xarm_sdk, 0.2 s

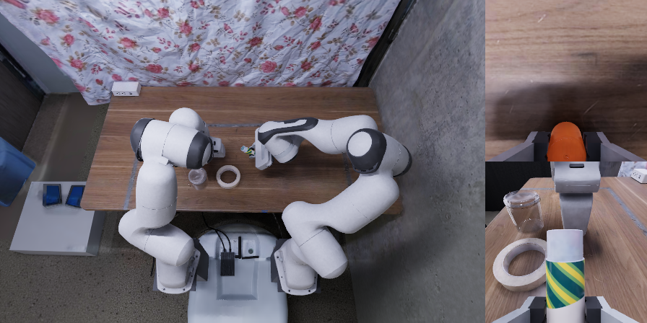R 438 -62 107, 0 71 -70, 100 0 0, 26. L 453 164 20, 0 0 -100, 0 -100 0, 25. Camera -198 -36 1257, 46 1 -89, 1 -100 -1
right.set_servo_cartesian([437.9, -61.6, 106.7, 179.7, -45.2, 90.1])
right.set_gripper_position(282)
left.set_servo_cartesian([453.4, 164.3, 20.2, -180.0, 0.2, 0.0])
left.set_gripper_position(276)

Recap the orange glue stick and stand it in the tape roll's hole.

right.set_gripper_position(168)
left.set_servo_cartesian([453.0, 159.3, 41.7, -180.0, 0.2, 0.0])
left.set_gripper_position(162)
